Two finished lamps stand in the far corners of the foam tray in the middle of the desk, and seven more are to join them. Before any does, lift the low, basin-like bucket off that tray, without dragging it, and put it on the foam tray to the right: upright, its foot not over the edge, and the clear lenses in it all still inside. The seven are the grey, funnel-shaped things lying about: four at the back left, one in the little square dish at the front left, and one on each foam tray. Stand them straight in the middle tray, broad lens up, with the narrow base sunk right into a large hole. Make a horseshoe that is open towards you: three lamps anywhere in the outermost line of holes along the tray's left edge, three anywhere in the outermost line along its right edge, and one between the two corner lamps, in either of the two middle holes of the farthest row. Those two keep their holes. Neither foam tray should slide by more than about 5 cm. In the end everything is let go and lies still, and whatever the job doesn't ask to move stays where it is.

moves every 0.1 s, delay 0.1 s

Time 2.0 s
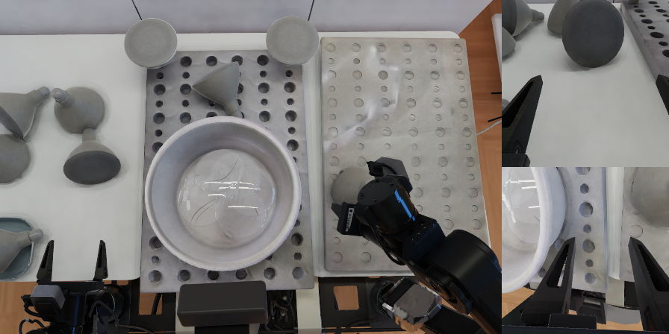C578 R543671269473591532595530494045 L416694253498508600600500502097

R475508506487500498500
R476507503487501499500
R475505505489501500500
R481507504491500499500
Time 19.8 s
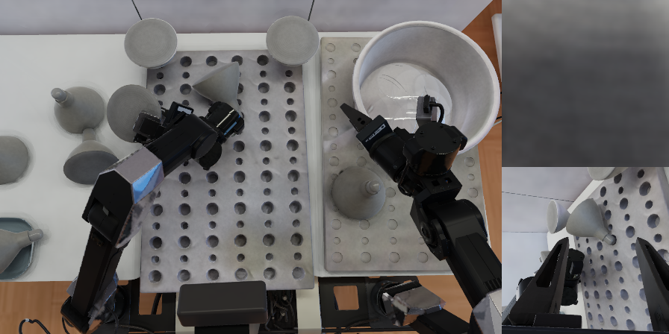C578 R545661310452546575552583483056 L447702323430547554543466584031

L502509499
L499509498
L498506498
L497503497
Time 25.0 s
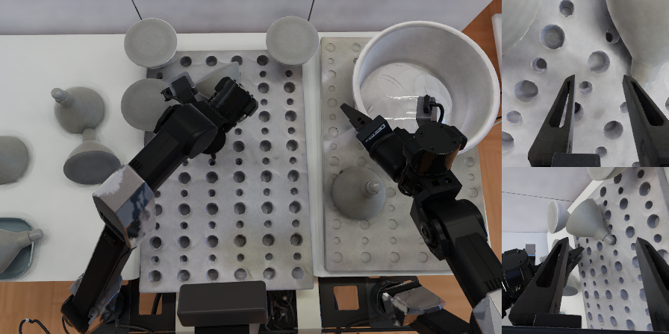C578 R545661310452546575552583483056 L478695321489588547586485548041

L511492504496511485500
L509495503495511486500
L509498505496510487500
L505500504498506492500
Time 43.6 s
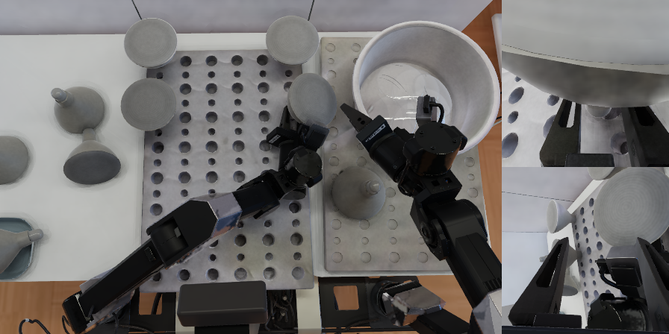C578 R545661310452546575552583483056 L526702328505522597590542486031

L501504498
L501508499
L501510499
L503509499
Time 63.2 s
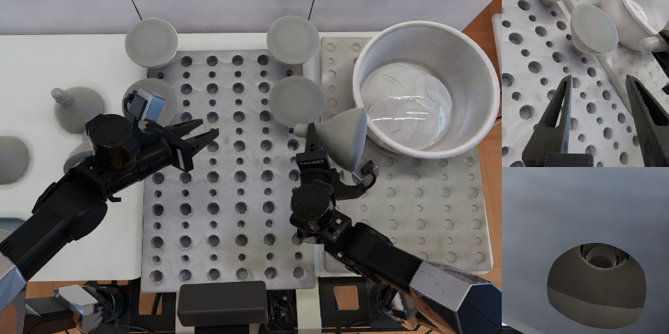C578 R530669304501525597535590476031 L482661303571545554570451448046

R496526489495497481490 L465510501498503519500
R497527489495498481490 L465509501498504519500
R497528488494498480490 L465511501497504519500
R497528488494497480490 L465512502497503519500
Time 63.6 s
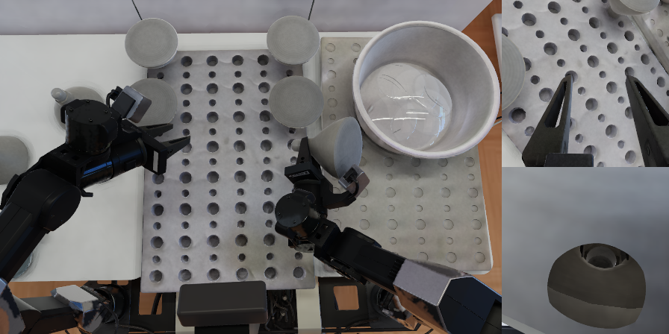C578 R530678300505530595558577472031 L468665302560564548577470444046

R497529489495497480490 L465511502497504519500
R498530489495497480490 L465511502497504519500
R497533489495497480490 L464511502497504519500
R498535489495497480490 L464511501497504519500
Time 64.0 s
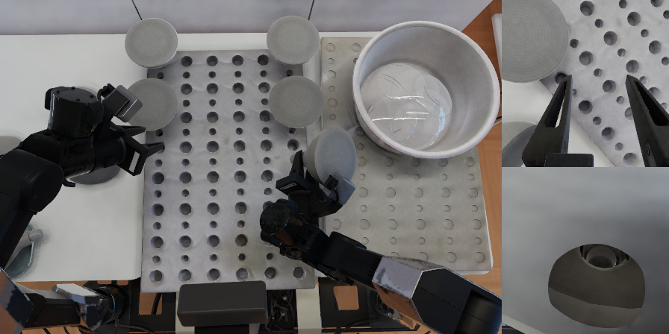C578 R529688296510534594577557471031 L455670301543581541579489439046

R498536491496497483490 L464510502497504519500
R498536493497498486490 L465510502496505518500
R499524496498499492490 L465510502495505518500
R500512498499500495490 L464510502495505519500
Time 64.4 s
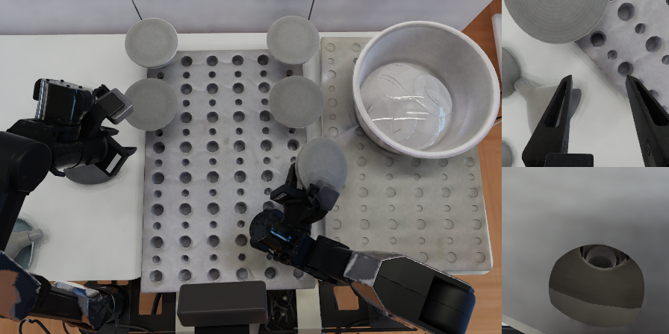C578 R529700293513535593587540472031 L441674300523592533574506433046

R500503500 L465509502496505519500
L465508502496505518500
L465508502495505518500
L465508502494505519500
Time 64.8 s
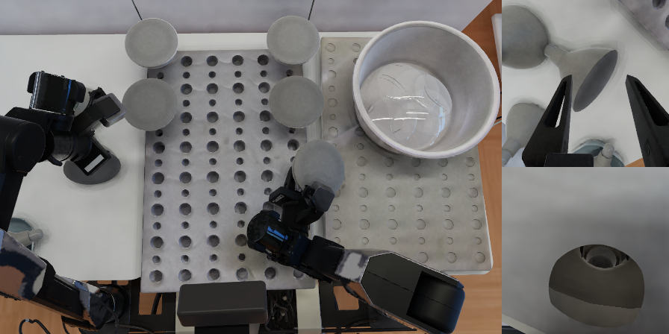C578 R528702292514536592589537472031 L427678300500597525564520426046

L465508503494505519500
L465508503495505518500
L465508503494505518500
L465507502493505518500
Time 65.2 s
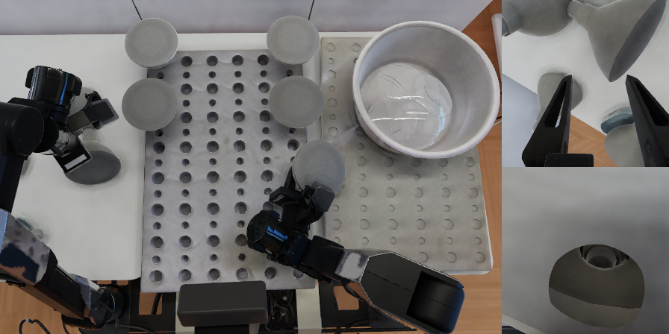C578 R529702292515535592589537472031 L413681301476595519551529419046

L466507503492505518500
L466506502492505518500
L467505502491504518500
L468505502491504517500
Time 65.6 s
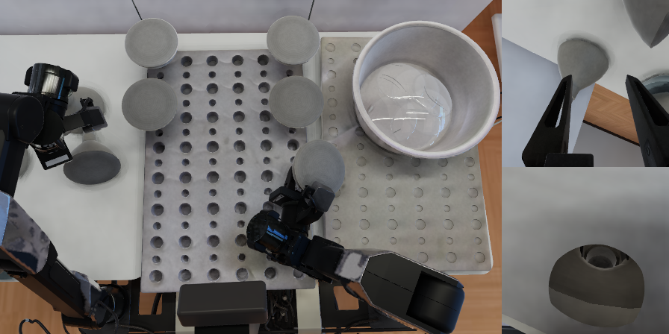C578 R529702292515535593589537472031 L400682301453588511536531412046

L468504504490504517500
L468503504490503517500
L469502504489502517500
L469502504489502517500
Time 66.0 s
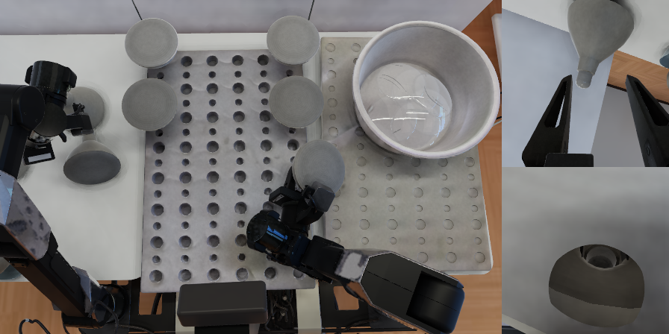C578 R529702292515535593589537472031 L387683302434575503524525406046

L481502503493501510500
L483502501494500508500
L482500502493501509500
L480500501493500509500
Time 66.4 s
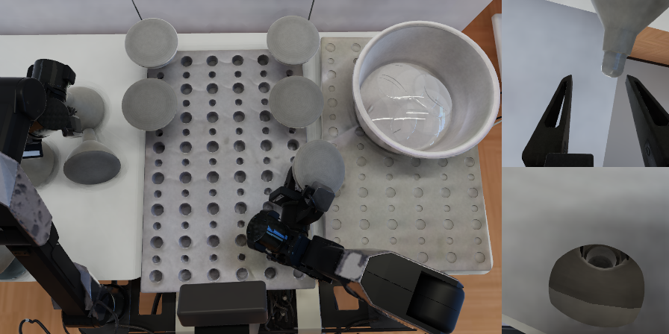C578 R529702292515535593589537472031 L379683303423563497518517403046

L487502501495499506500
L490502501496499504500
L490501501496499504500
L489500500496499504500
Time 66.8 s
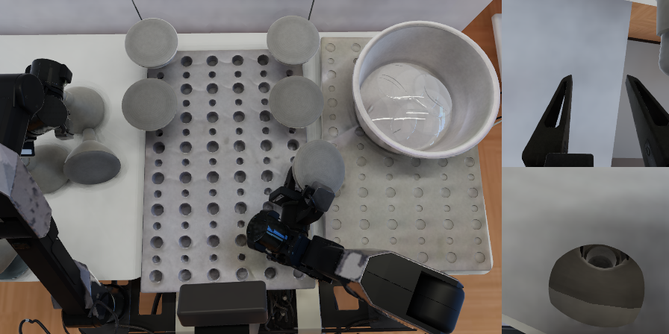C578 R529702292515535593589537472031 L374683303418557492517511402046

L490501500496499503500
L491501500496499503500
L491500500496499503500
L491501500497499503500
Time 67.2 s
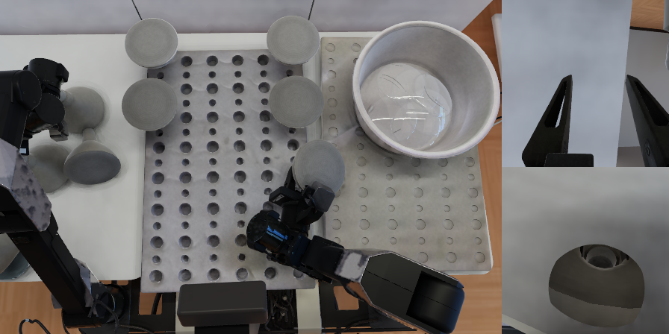C578 R529702292515535593589537472031 L371684303416552488517506402046

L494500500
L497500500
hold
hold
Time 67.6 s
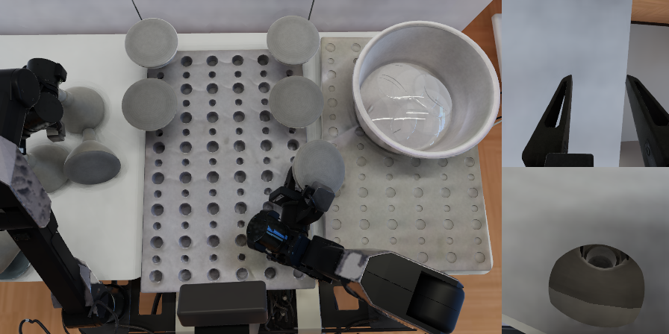C578 R529702292515535593589537472031 L369684303415551487518504402046

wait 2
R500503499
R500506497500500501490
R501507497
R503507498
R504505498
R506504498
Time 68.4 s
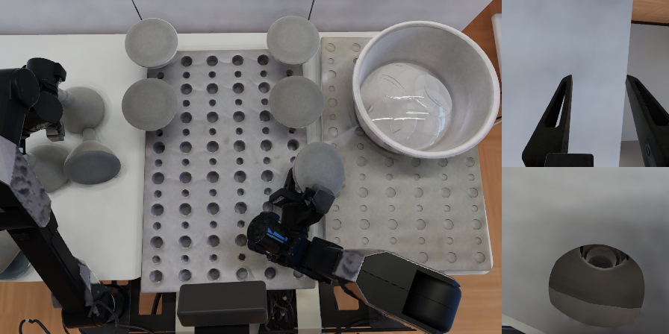C578 R529704292514535593588538472031 L369684303415550487518505402046

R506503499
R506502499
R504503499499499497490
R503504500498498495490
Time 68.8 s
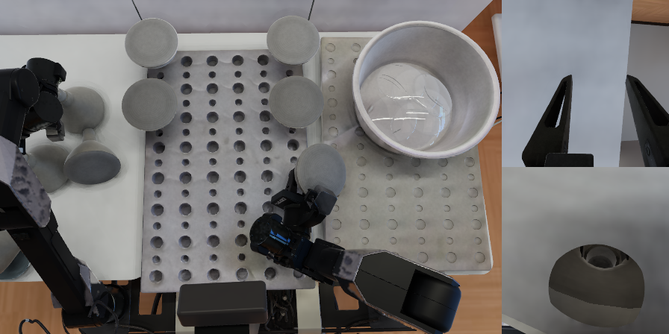C578 R530704291514534593588538473031 L369684303415550487518505402046

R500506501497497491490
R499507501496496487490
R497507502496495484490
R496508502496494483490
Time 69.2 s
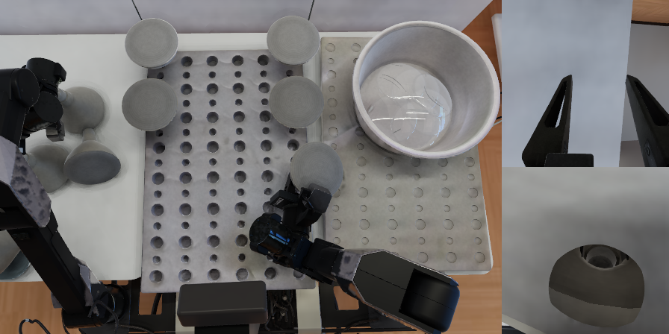C578 R529705292513535593594526477031 L369684303415550487518505402046

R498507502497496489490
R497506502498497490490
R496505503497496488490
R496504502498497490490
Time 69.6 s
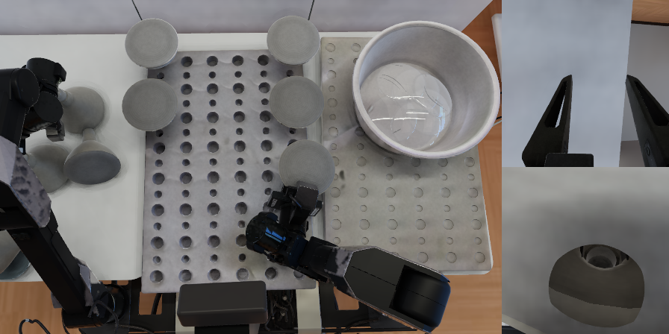C578 R528707292514535593598508482031 L369684303415550487518505402046

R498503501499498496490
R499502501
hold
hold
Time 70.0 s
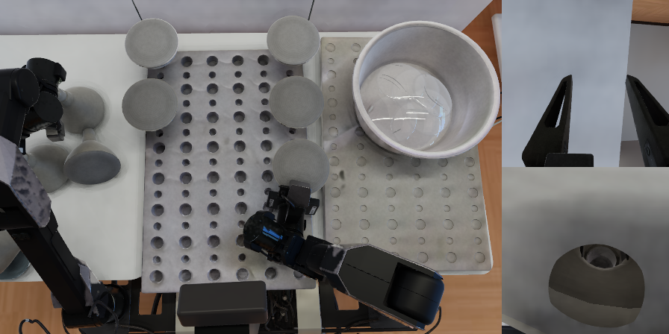C578 R527708292514535593599501484031 L369684303415550487518505402046

hold
R500501500500500501527 L505499502497504496500
R500501500500500500527 L510499505495508491500
R498496490499500500522 L514499508496511488500
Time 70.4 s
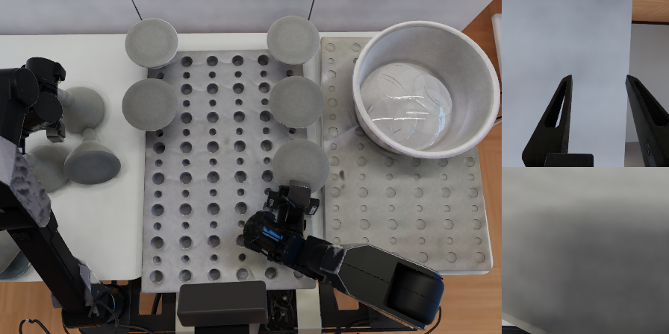C578 R527708293514535593599502484043 L370684303416553487515499401046

R497492479499500500505 L516497509497513487500
R493488473498499500500 L518497508497514487500
R490487473497498501500 L518498507496514488500
R490490480490496502500 L518499506496514488500
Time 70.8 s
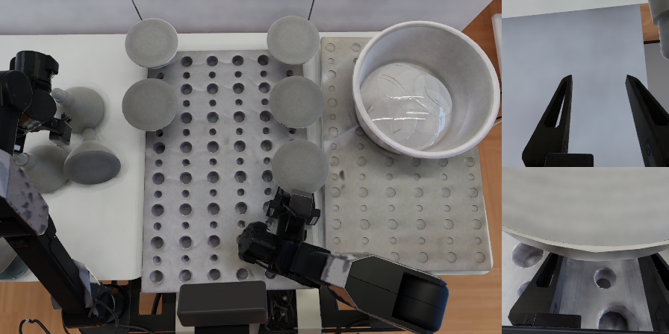C578 R527706286516538591598501482056 L375685306426567497496491401046

R492494485484495503500 L518500506496514488500
R497490488483495505500 L518500505496514488500
R499486489483495505500 L518501505496514488500
R502480489484493507500 L518502504496514488500
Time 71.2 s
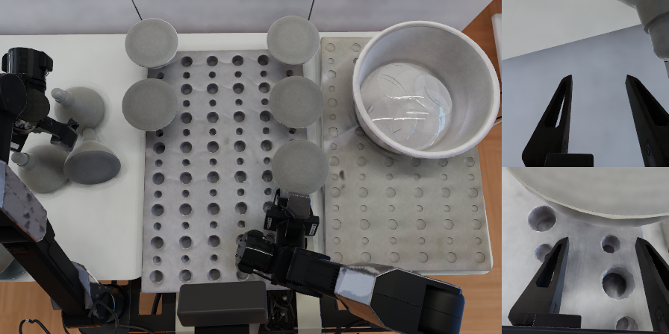C578 R524705279509558581599500489056 L381685308439579504475486404046

R504476489486492508500 L517502503497514488500
R509467487492490510500 L516502502497514489500
R511460486496488511500 L515502501497513490500
R510467489499492509500 L511503500497509493500
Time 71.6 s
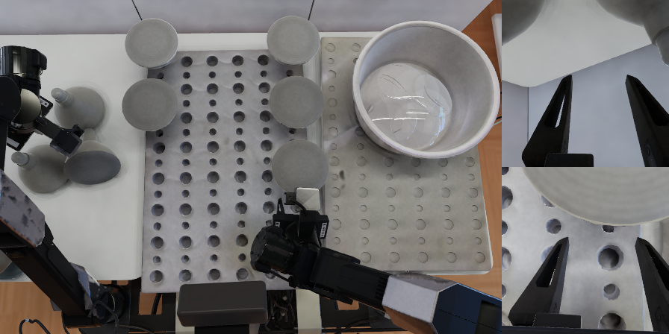C578 R525698274494572569600506503056 L388686310454588511454487412046

R516467498506494509500 L510503499497508493500
R519467504511493508500 L512504499497510491500
R519471504509495508500 L509503499498509493500
R521473512510498508500 L510503498497510492500
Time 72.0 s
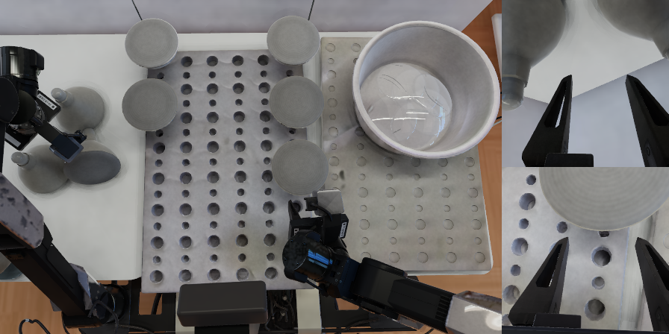C578 R529687274479567572598514515056 L392688311466593513441490420046

R523475520513499506500 L514506497496513489500
R526479526515502506500 L515507498496514489500
R527481528515504505500 L515508497495514489500
R528484530514505504500 L516509497495514488500
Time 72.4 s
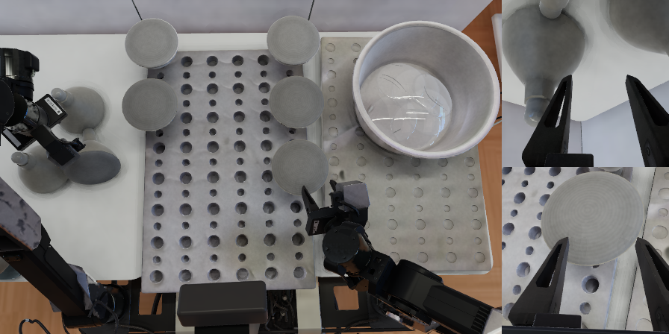C578 R535678281471551581596518523056 L398690310482597514426496433046

R526486529513505504500 L515509497496513489500
R521493520508505502500 L509507498497508493500
R519496517506505501500 L508508497497507494500
R515495516507503500500 L509510498497508493500
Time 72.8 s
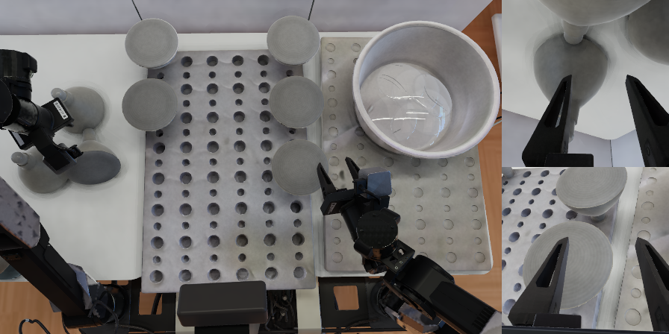C578 R541673290471537588595520523056 L403693310497599512416504446046

R514495516507503500500 L509510498497508493500
R511500510503503500500 L506508499498505496500
R507503505 L505508499498504497500
R504504502 L505509499499504497500
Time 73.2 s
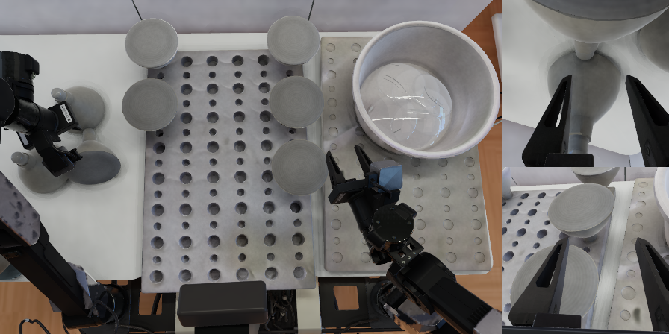C578 R544670295472529592595520523056 L406696309505599509412509454046

R502503500 L505509499499503497500
R501503500 L505508499498502497500
R501503500 L504507499498503497500
R501503500 L504508500499503497500
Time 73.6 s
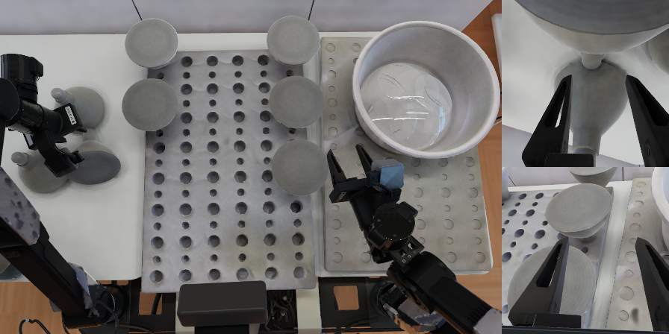C578 R545670295473529592595520522056 L407698309509599508410512458046

R501502500 L504508500499502498500
L502505499
L502502499
L502501499
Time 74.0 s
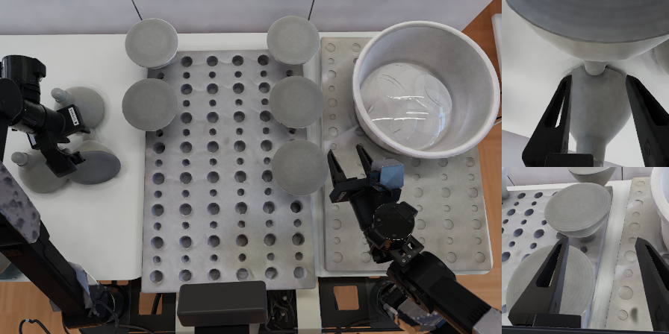C578 R545671295473529592596520522056 L408700310511599507409513460046

L502501499
hold
hold
hold
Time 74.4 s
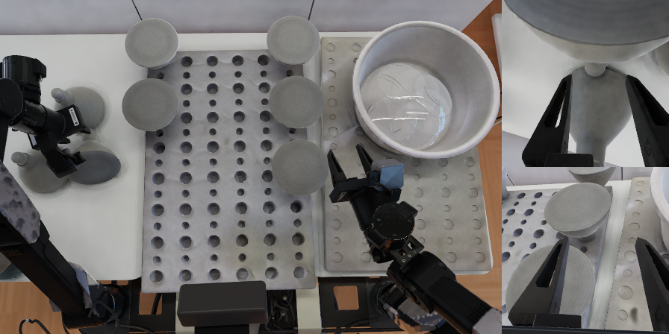C578 R545671295473530592596520522056 L408701309511599507409513460046

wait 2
L501511500
L501520500
L502522498498500499500
L502517498
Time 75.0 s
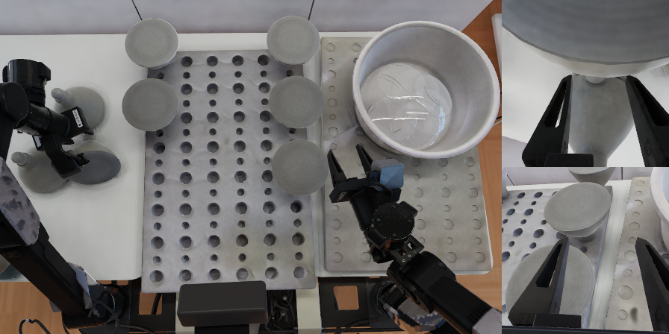C578 R545671295473530592596519522056 L409705310512599507409513460046

L501514500
L501512500
L501510499
L501509499
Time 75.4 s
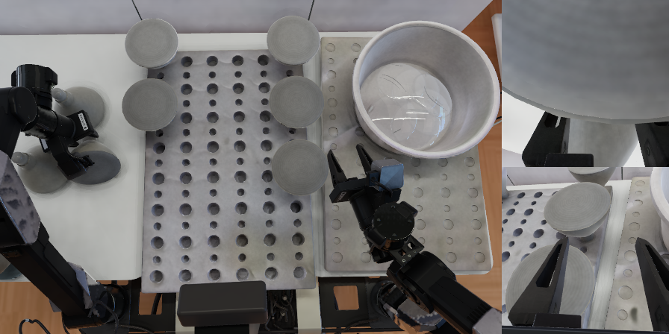C578 R545671295473530592596519522056 L409710310512599506409514460046

L501508500
L501506500
L501506500
L502507500
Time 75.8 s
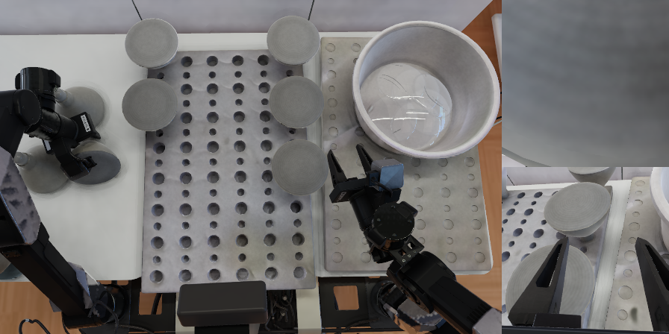C578 R545671295473530592596519522056 L409713310512599506409514460046

L502505500499501500460
L501503499499501500460
L501501500500500500467
L501501500500500500468
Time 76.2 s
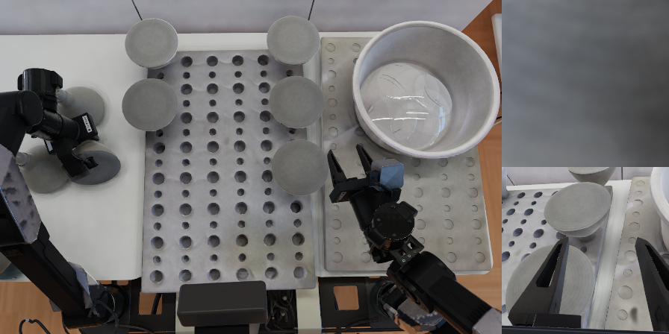C578 R545671295473530592596519522056 L409714310512599506409514460032

L501501499500501500468
hold
hold
hold
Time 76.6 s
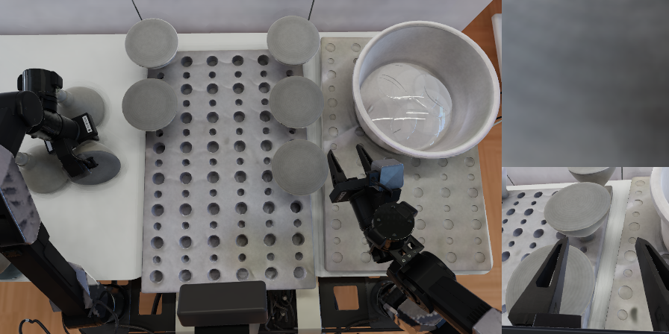C578 R545671295473530592596519522056 L409714310512599506409514460032

hold
L502484500499499500490
L502467501
L510451509505492500490
L516442514508484499490
L522446513510483498490
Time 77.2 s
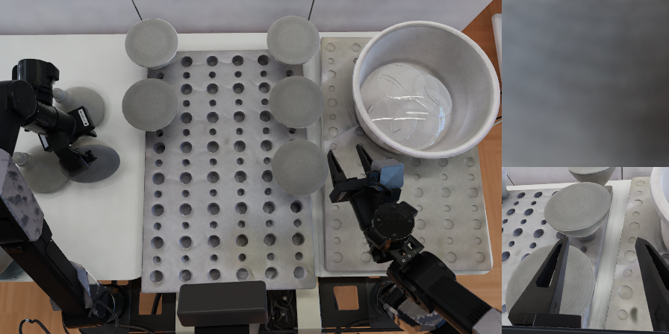C578 R545671295473530592596519522056 L412704310513599505413514452032

L522453514511483497490
L522461511511483496490
L522463510511484496490
L523467510511484496490
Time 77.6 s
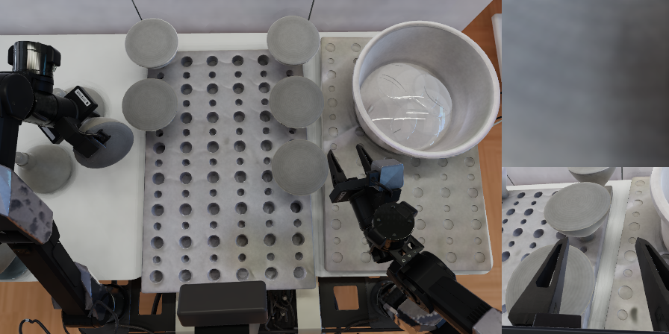C578 R545671295473530592596519522056 L420688315513597520429523434032

L524470511512483495490
L525477513512484495490
L526480514511484495490
L527485515510484494490
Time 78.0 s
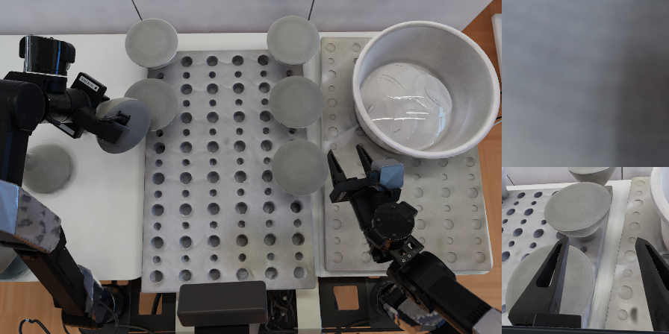C578 R545671295473530592596519522056 L430679320512593535449536422032

L529488518510484493490
L529490519510484492490
L529493518509484492490
L528495518508485491490
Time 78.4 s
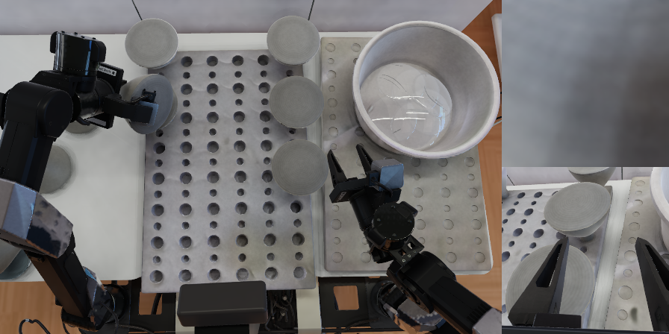C578 R545671295473530592596519522056 L440676327510587549473550417032

L529495519508485490490
L528496519508484490490
L528496518508485489490
L527496518508485489490
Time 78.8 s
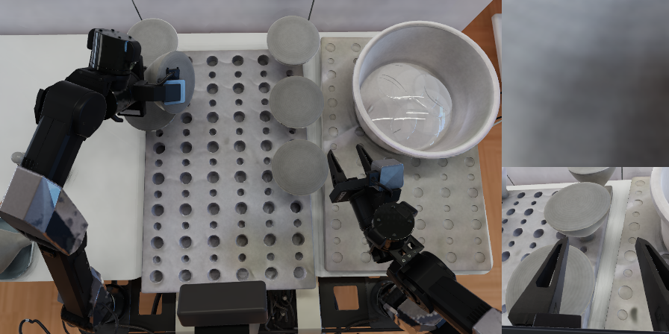C578 R545671295473530592596519522056 L450677334508581558499558419032

L526496518508485489490
L526497518509486488490
L525498517509486487490
L522500515508485487490
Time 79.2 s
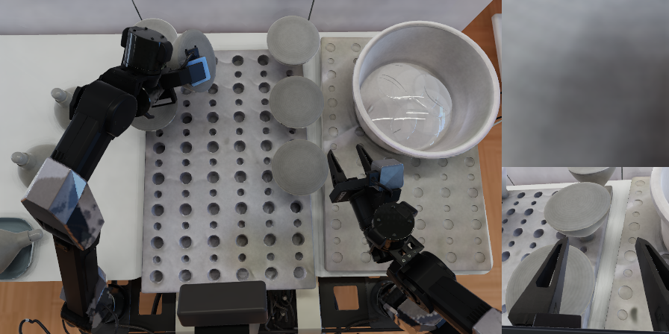C578 R545671295473530592596519522056 L460677342506573568525565428032

L522502515507485488490
L522503515507486488490
L521503516508486487490
L518505516509486486490
